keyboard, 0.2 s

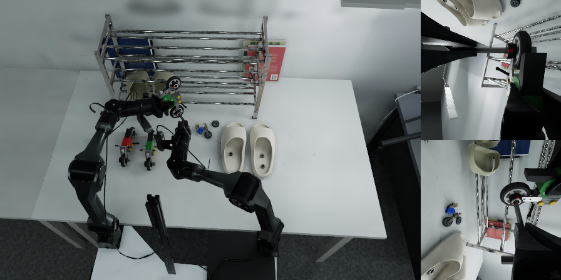R -115 1103 724, 6 24 97, -2 -97 24, 8. L -172 1062 796, 84 35 42, -51 22 83, 23. Camera 1351, -1 86 51, 100 1 0

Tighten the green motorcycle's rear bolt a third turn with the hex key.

R> w1 x8 L> x23
